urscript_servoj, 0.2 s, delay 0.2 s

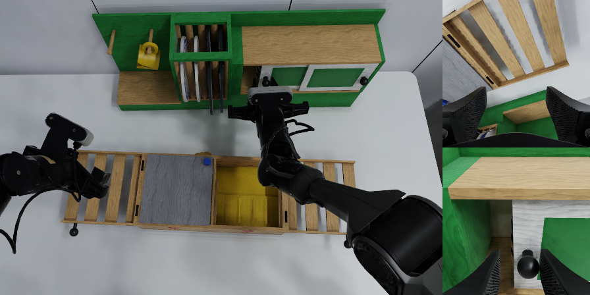R joints 33 121 -66 46 -48 -29, 517 -110 150, 97 1 -23, 1 -100 0, 31. L joints -4 89 -56 -15 42 37, 340 247 161, 32 -19 -93, 51 86 0, 70. Camera 137 -3 799, 35 -1 -94, -5 -100 0
servoj([0.5688, 2.1147, -1.1494, 0.8031, -0.8345, -0.5017]) # right
rq_move(175) # right
servoj([-0.0757, 1.5525, -0.9784, -0.2670, 0.7328, 0.6382]) # left
rq_move(76) # left

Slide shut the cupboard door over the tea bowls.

servoj([0.6634, 2.1844, -1.2873, 0.9632, -0.8295, -0.6345]) # right
rq_move(177) # right
rq_move(77) # left
